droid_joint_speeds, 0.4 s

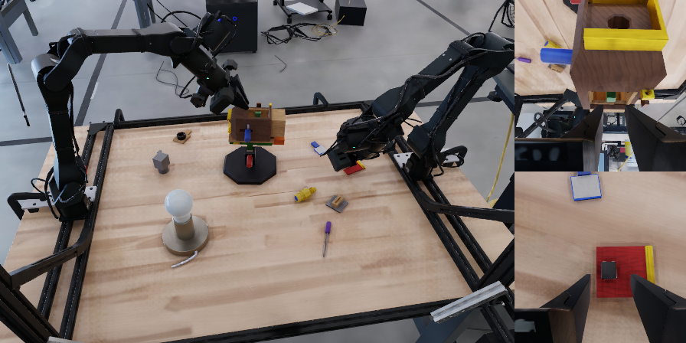R joints 9 72 31 -47 29 81, 59 -285 46, 48 10 -87, 27 -96 4, 32. L joints 24 102 90 -40 22 -155, 128 7 220, -11 -68 -73, 99 -16 0, 17. Camera -659 95 726, 72 -11 -69, -15 -99 0

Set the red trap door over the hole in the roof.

[-0.06, 0.04, -0.07, 0.16, 0.00, -0.08, 0.59, 0.00, 0.00, 0.00, 0.00, 0.00, 0.00, 0.79]
